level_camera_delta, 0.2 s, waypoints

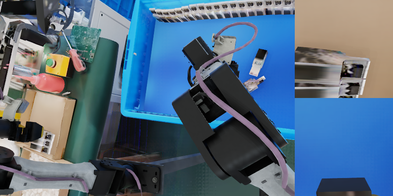R -169 790 192, -10 94 31, 97 17 -19, 24. L -767 606 14, 1 100 -3, 99 -1 -10, 94. Camera 882, -47 87 14, 88 47 0

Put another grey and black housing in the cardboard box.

R450448515521510524486 L550490515494476493501
